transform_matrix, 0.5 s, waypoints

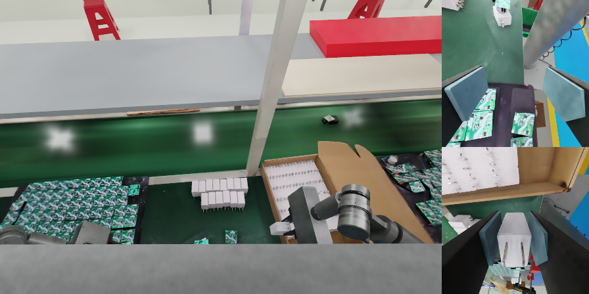R 258 -218 165, 3 23 -97, -100 -3 -3, 29. L 174 307 113, -7 -65 -76, -98 -9 17, 67. Base. Camera 74 1 851, 59 -1 -81, 0 -100 1
right matrix: 0.041 -0.999 0.026 0.258 -0.972 -0.034 0.234 -0.218 -0.233 -0.035 -0.972 0.165; gripper: 0.029
left matrix: 0.181 -0.981 -0.072 0.174 -0.755 -0.091 -0.649 0.307 0.630 0.172 -0.757 0.113; gripper: 0.067
base: 0.000 0.000 0.000

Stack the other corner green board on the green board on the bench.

right matrix: 0.182 -0.983 0.005 0.236 -0.983 -0.182 0.013 -0.333 -0.012 -0.007 -1.000 0.158; gripper: 0.018
left matrix: -0.104 -0.992 -0.077 0.132 -0.787 0.129 -0.603 0.376 0.608 -0.002 -0.794 0.089
base: 0.000 0.000 0.002
